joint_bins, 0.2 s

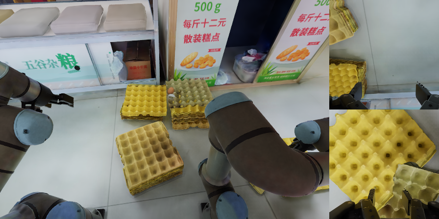R joints 10 -96 119 -112 -83 -131, 235 -682 184, 12 4 -99, -77 63 -7, 48. L joints 72 -126 112 -104 -83 -15, 379 360 428, 47 -1 -88, 0 100 -1, 87. Camera -110 -49 920, 67 -3 -74, -5 -100 0

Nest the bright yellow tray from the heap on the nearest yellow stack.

118 148 111 128 130 118 140 128 128 128 128 128 128 254
